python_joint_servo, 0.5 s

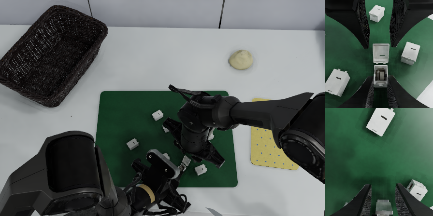R joints 48 112 -61 -5 43 91, 234 -64 35, 3 -1 -100, -64 -77 -1, 27. L joints -76 124 -31 -36 -53 6, 190 -27 17, 61 -53 -58, -67 -74 -2, 15. Camera -120 -2 866, 50 1 -86, 1 -100 -1
right.servo_j([0.831, 1.958, -1.067, -0.092, 0.750, 1.584])
right.gripper.move(0.027)
left.servo_j([-1.324, 2.164, -0.547, -0.634, -0.934, 0.107])
left.gripper.move(0.015)

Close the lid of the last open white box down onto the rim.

right.servo_j([0.848, 1.958, -1.066, -0.092, 0.750, 1.607])
right.gripper.move(0.001)
left.gripper.move(0.012)
